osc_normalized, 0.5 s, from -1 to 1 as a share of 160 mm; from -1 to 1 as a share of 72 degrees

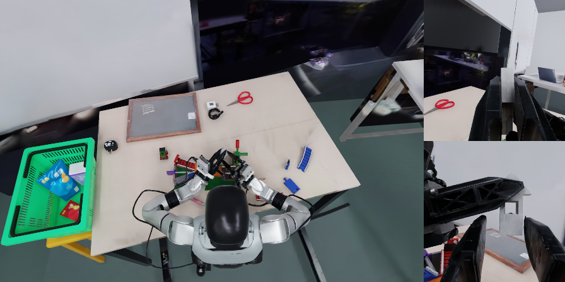R 295 -6 214, 59 70 39, 72 -68 13, 35. L 303 6 246, 68 -62 38, -71 -70 12, 10. Camera -153 31 1095, 51 2 -86, -1 -100 -2

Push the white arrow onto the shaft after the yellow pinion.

[-0.001, -0.003, -0.001, 0.002, -0.002, -0.001, 1.00, 0.000, 0.000, 0.000, 0.000, 0.000, 0.000, 1.00]
